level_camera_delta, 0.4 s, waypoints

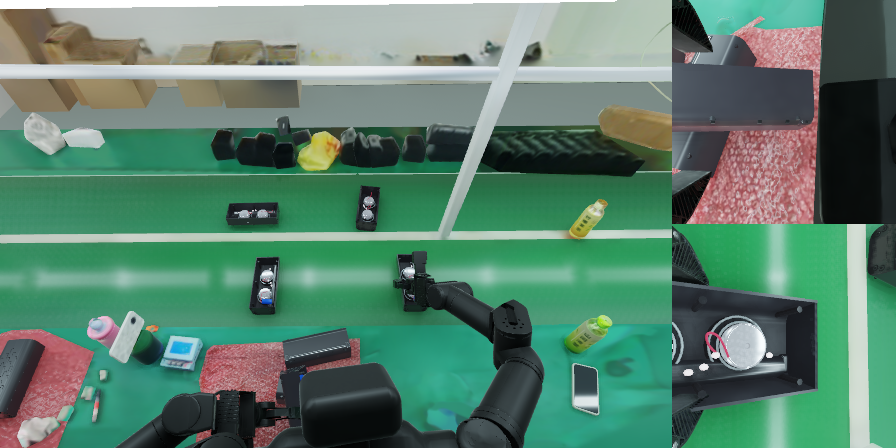R 279 1217 710, -2 80 60, 100 1 2, 92. L -147 1099 220, 40 90 16, -91 41 -3, 101. Camera 1244, -1 77 64, 100 1 0

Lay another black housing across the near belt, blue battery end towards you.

R500500500500500500515 L503504499500500500501
